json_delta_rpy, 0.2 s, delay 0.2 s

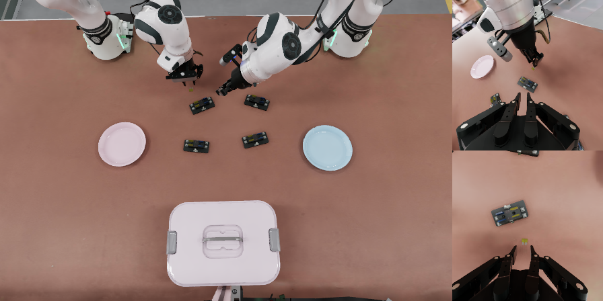R 206 -152 49, 0 2 -100, 11 -99 -2, 35. L 309 -16 148, -14 -57 -81, -79 56 -26, 18. Camera 869 28 1034, -35 -3 -94, -1 100 -2

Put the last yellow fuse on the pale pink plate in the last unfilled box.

{"right": {"position": {"x": -0.9, "y": 0.4, "z": -4.4}, "rotation": {"roll": -0.4, "pitch": 0.0, "yaw": -1.9}}, "left": {"position": {"x": 1.6, "y": 2.3, "z": 0.4}, "rotation": {"roll": -1.0, "pitch": -2.8, "yaw": -2.8}}}
